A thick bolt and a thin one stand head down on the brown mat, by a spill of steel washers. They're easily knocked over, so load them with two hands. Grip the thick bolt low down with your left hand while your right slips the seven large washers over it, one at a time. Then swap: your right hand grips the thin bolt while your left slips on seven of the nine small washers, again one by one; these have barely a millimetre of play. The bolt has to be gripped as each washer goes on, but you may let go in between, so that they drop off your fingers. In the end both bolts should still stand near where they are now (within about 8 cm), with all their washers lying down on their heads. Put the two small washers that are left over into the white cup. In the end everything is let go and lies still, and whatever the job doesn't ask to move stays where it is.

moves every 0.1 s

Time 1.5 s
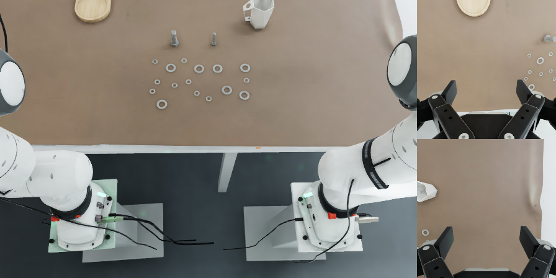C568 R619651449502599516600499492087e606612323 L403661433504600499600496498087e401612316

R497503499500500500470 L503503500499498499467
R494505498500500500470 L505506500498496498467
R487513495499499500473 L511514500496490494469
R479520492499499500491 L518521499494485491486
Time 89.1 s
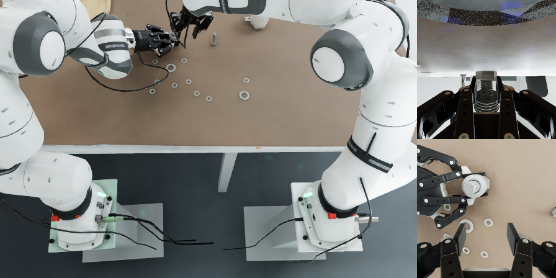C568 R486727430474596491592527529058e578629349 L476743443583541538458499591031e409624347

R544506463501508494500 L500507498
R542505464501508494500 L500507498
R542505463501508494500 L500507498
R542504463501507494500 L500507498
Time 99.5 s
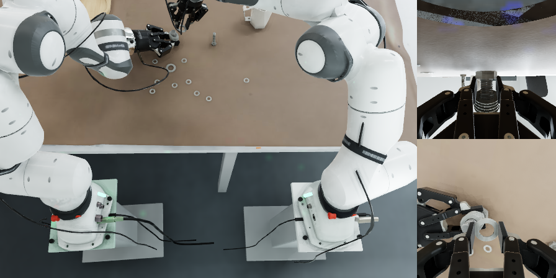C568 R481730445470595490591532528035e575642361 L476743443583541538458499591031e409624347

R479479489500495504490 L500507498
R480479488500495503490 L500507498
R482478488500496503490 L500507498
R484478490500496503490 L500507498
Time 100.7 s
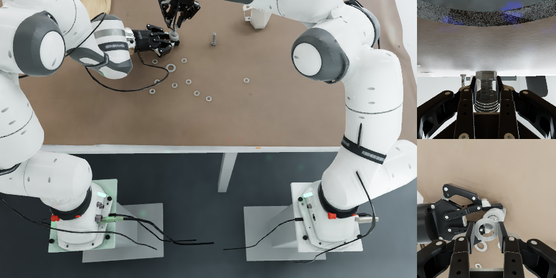C568 R474725443467593488588536531035e572643360 L476743443583541538458499591031e409624347

R505499499 L500507498
R505500499 L500507498
R504501498 L500507498
R502501497 L500507498
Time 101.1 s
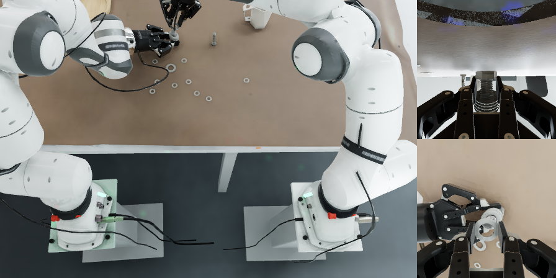C568 R475725443467594488588535531035e573642360 L476743443583541538458499591031e409624347

R502502497 L500507498
R501501497 L500507498
R501501498 L500507498
L500507498
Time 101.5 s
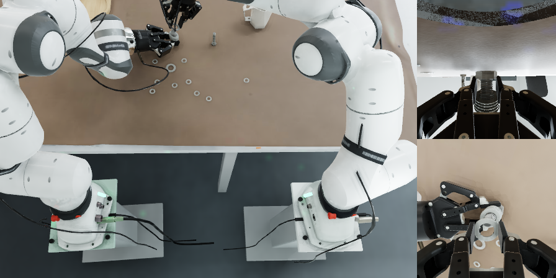C568 R476725442468594487588535531035e573642360 L476743443583541538458499591031e409624347

L500507498
L500507498
R499500502 L500507498
R498500502 L500507498
R498500502 L500507498
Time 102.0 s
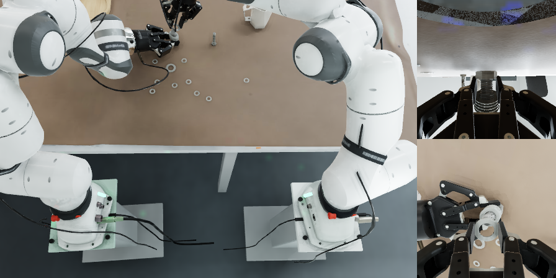C568 R476725442468594487588535531035e573642360 L476743443583541538458499591031e409624347

R498500502 L500507498
L500507498
L500507498
L500507498
L500507498
R499504500 L500507498
R498508501 L500507498
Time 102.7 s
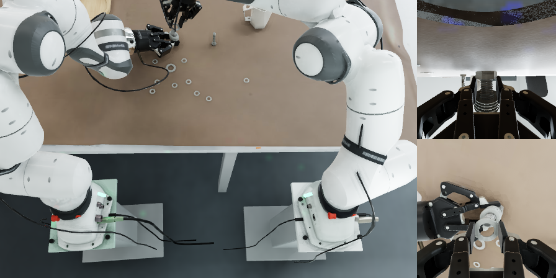C568 R476725442467594488588535531035e573642360 L476743443583541538458499591031e409624347

R498511500 L500507498
R498512501 L500507498
R498512501 L500507498
R498511502 L500507498
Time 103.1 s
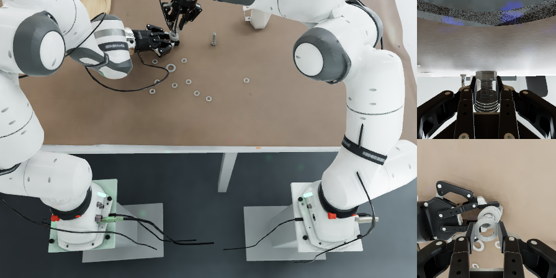C568 R476727442467594488589535531035e573642360 L476743443583541538458499591031e409624347

R496510502 L500507498
R495509502 L500507498
R494509502 L500507498
R492509502 L500507498
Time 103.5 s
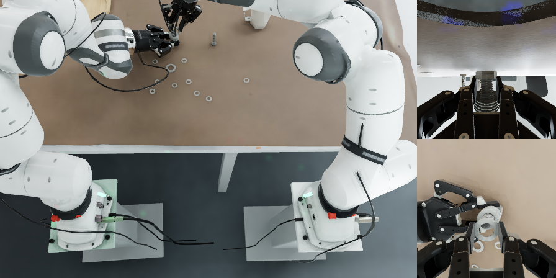C568 R476728441468594488589535531035e573642360 L476743443583541538458499591031e409624347

R492509502 L500507498
R491509502 L500507498
R491509503 L500507498
R491508503 L500507498
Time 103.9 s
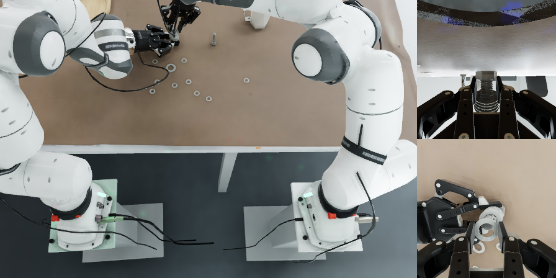C568 R474729441467594488588535531035e572642360 L476743443583541538458499591031e409624347

R492510503 L500507498
R492511503 L500507498
R494513504 L500507498
R495514504 L500507498
R495514504 L500507498
R495514503 L500507498
R495513502 L500507498
R495512501 L500507498
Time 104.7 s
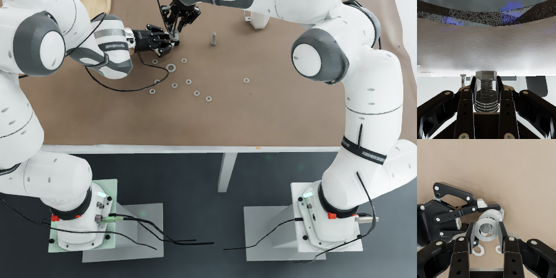C568 R474730442467594489589535531035e572642360 L476743443583541538458499591031e409624347

R496511501 L500507498
R496510500 L500507498
R496509500 L500507498
R497508501 L500507498
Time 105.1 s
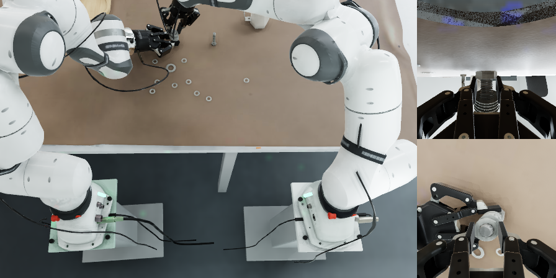C568 R474732441467594489589535531035e572643360 L477743443583541538459499591031e409624347

R498503501 L500507498
R498498501 L500507498
R498495501 L500507498
R498495501 L500507498
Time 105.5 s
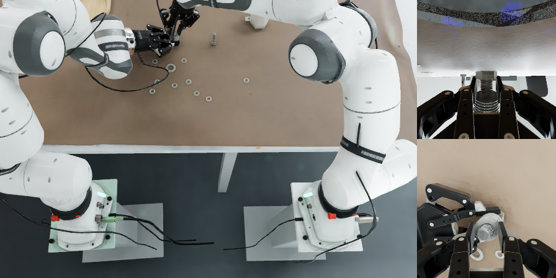C568 R474734442467594488589535530035e571644361 L477743443583541538459499591031e409624347

R498496501 L500507498
R498496501 L500507498
R499497501 L500507498
R499498501 L500507498
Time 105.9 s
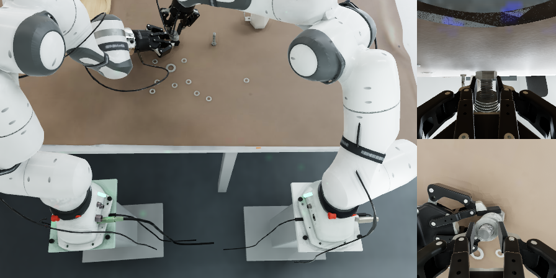C568 R474733442467594487589535530035e571645361 L477743443583541538459499591031e409624347

R499499501 L500507498
L500507498
L500507498
L500507498
L500507498
R499499501501500500514 L500507498
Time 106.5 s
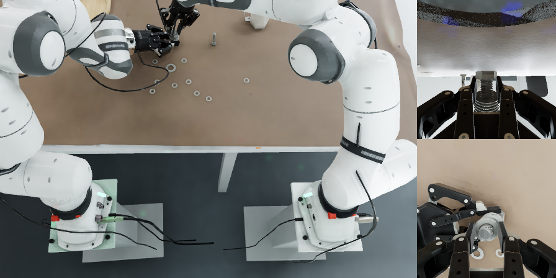C568 R474733442468594488589535531035e571645361 L477743443583541538459499591031e409624347

R499499501501500500513 L500507498
R499499501501500501513 L500507498
R500500501500500500506 L500507498
R504499502500501500510 L500507498
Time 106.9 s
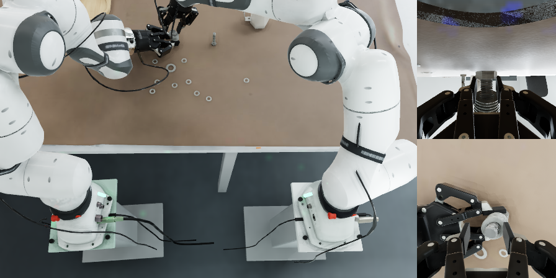C568 R472732441467594488588535532048e571645361 L476743443583541538459499591031e409624347

R505496502500501499510 L500507498
R505485502500501499509 L500507498
R506474502 L500507498499502501490
R506471494500499497500 L500507498499505501490
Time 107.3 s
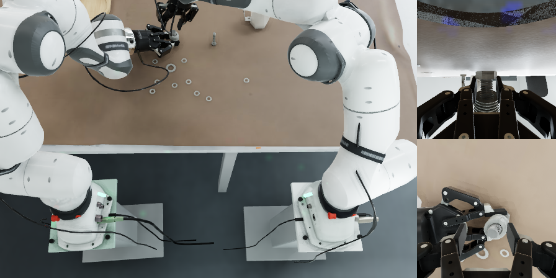C568 R471728443466593489588536532058e571644361 L476743443583541538459499591031e408625347

R507470485501498495500 L500507498499508501490
R507480472503495490500 L500507497499512501490
R507490462505493486500 L500507497498514501490
R508499454506492484500 L500507497497516501490
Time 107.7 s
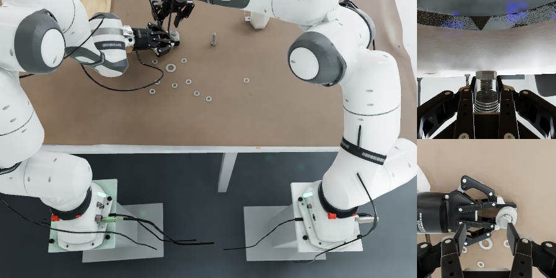C568 R469723438472595490587530540058e569642358 L477743443586541531467497595031e408626349

R510504450506492482500 L499507497496516501490
R515507449506492482500 L499507497496517501490
R519506451507492481500 L498507497496517501490
R522507457507492482500 L498507497496517502490
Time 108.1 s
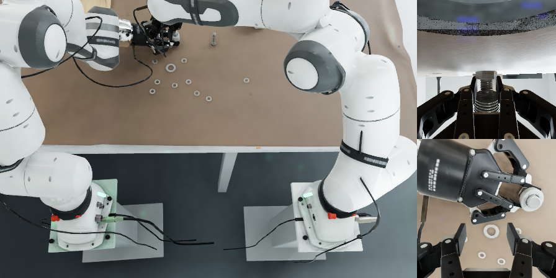C568 R465726424487599494584514552058e565639352 L477743442590540517483497598031e407628353

R523509461508493482500 L497507497497516502490
R524513471505497487500 L497507497497514503490
R525517479503500491500 L497507497497513503490
R526520489502502494500 L496508497496510503490
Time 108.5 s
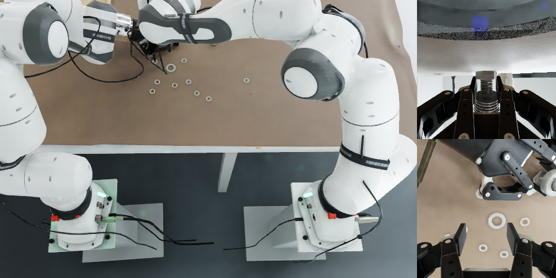C568 R465730415497600498581504559058e563638349 L478743442592540506495497600031e406631356

R525521496502503495500 L496508497496508503490
R523522499503503497500 L495508497496506503490
R519524498502503497500 L495508497496504504490
R517525498502503498500 L495508497496503504490
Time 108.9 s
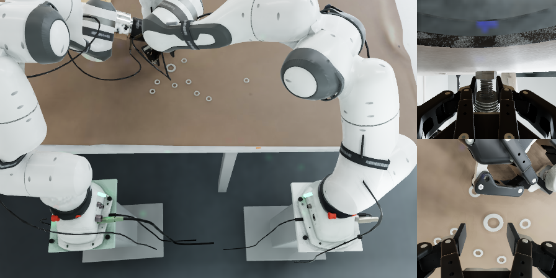C568 R468737415498600498581503559058e563638349 L478743442592539502499497600031e406632357

R515524498502504498500 L495508497496503504490
R514520500502504498500 L495508497497503504490
R514517500502504498500 L495508497497503504490
R513515501502503498500 L495508497497503504490
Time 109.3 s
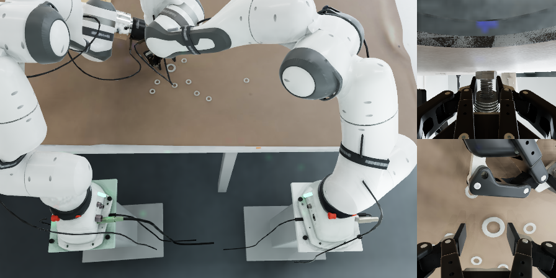C568 R468742415498600498581503559058e562639349 L478743442592539502499497600031e406632357

R513511501502503498500 L495508497497503504490
R513511500502503497500 L495508497497503504490
R513511500502503497500 L495508497497503504490
R513511500502504498500 L495508497497503504490
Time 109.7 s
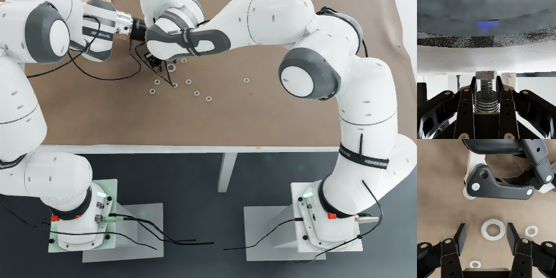C568 R468744414498600498581502559058e562639350 L478743442592539502499497600031e406632357

R513511500502504498500 L495508497497503504490
R513510500502504498500 L495508497497503504490
R513509500502503498500 L495508497497503504490
R513508500502503498500 L495508497497503504490
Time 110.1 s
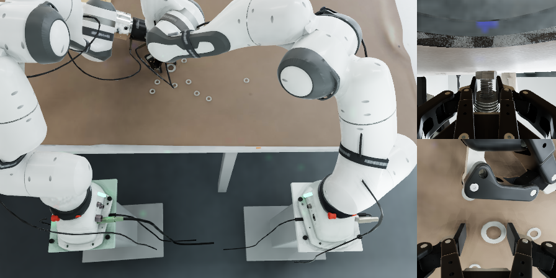C568 R468746414498600498581502559058e562640350 L478743442592539502499497600031e406632357

R513507500502503498500 L495508497497503504490
R513506501502503498500 L495508497497503504490
R513505501502503498500 L495508497497503504490
R513505501501503498500 L495508497497503504490
R513505501501503498500 L495508497497503504490
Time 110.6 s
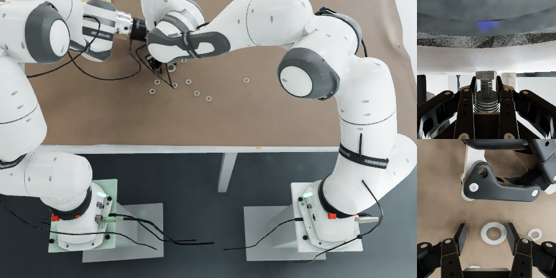C568 R469747414498600498581502559058e562640350 L478743442592539502499497600031e406632357

R513505501501503498500 L495508497497503504490
R511503500501503498500 L495508497497503504490
R510503499501502498500 L495508497497503504490
R510503498 L495508497497503504490
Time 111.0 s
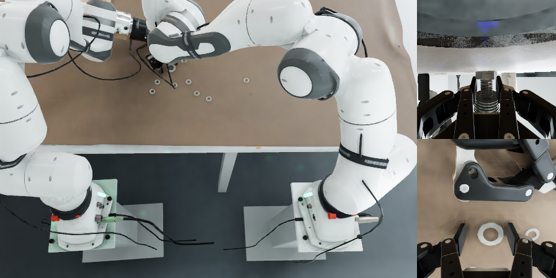C568 R469747415499600499582501557058e562640350 L478743442592539502499497600031e406632358

R509503498 L495508497497503504490
R508502497 L495508497497503504490
R506502497 L495508497497503504490
R505502497 L495508497497503504490
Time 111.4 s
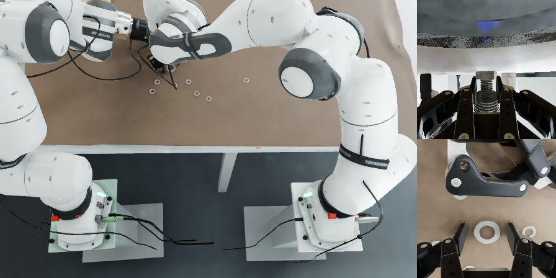C568 R471747415499600500583500557058e562639349 L478743442592539502499497600031e406632358

R503502498 L495508497497503504490
R503502498 L495508497497503504490
R502502498 L495508497497503504490
R502502498 L495508497497503504490
R502502498 L495508497497503504490
R502502498 L495508497497503504490
R502502498 L495508497497503504490
R502502498 L495508497497503504490
R502502498 L495508497497503504490
R502502498 L495508497497503504490
R502501498 L495507497497503504490
R502500498 L495508497497503504490
R502499498500500499460 L495508497497503504490
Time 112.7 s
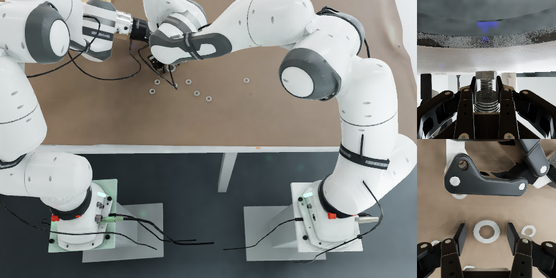C568 R471747415499600500583500556057e562639349 L478743442592539502499497600031e406632358

R502498498500500499460 L495507497497503504490
R503499498499500499460 L495507497497503504490
R504501499499500499463 L495508497497503504490
R503501499499500499465 L495508497497503504490
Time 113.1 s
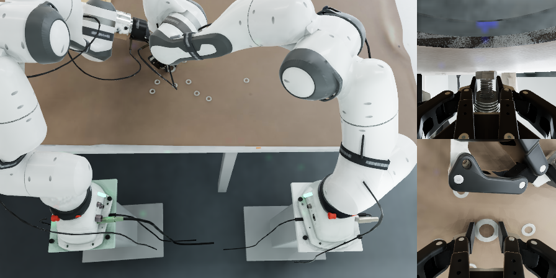C568 R471746415499600501583500556035e562638349 L478743442592539502499497600031e406632358

R503501499499500499465 L495508497497503504490
R503497499499500499465 L495508497497503504490
R503493499 L495508497497503504490
R503481499 L495508497497502504490
R503470499 L495508497497502504490
R502456499 L495507497497503504490
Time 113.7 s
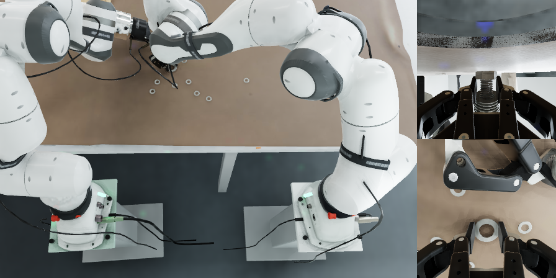C568 R472745415500600501583499556035e563637348 L478743442592539502499497600031e406632358

R499444498 L495508497497502504490
R498439501 L495508497497502504490
R496438503 L495507497497502504490
R497449513496502506490 L495507497497502504490
